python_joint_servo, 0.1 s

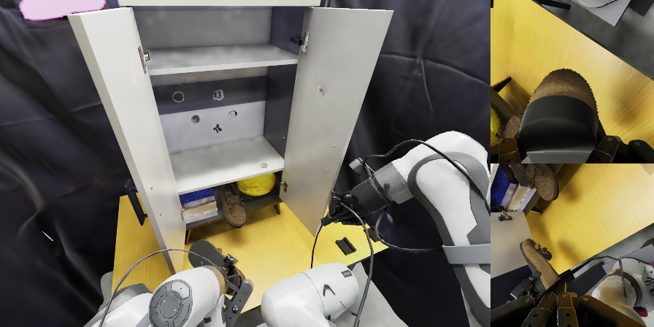R joints -1 -85 -40 -143 -4 73 22, 125 -422 440, 28 55 -79, -48 -63 -61, 0. L joints -26 -47 -58 -159 -37 153 93, 158 -128 268, 43 -34 -84, -43 74 -52, 70. Camera -163 -66 940, 75 -29 -60, -36 -93 0
right.servo_j([-0.012, -1.477, -0.702, -2.491, -0.073, 1.271, 0.391])
right.gripper.move(0.000)
left.servo_j([-0.446, -0.816, -1.014, -2.783, -0.638, 2.677, 1.623])
left.gripper.move(0.070)

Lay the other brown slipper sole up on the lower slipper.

right.servo_j([0.028, -1.396, -0.790, -2.446, -0.164, 1.348, 0.348])
left.gripper.move(0.030)
